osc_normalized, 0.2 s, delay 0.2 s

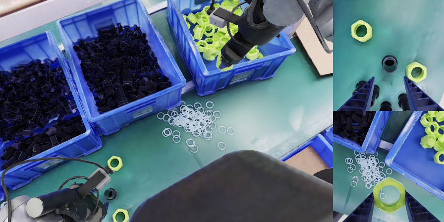R 403 -336 288, 26 14 -96, 37 -93 -4, 48. L 259 163 108, 11 -32 -94, -94 -35 0, 50. Camera 139 4 862, 33 -18 -92, -48 -88 0

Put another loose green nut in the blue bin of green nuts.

[0.171, -0.164, -0.252, -0.019, 0.023, -0.224, 0.94, 0.000, 0.000, 0.000, 0.000, 0.000, 0.000, 0.01]
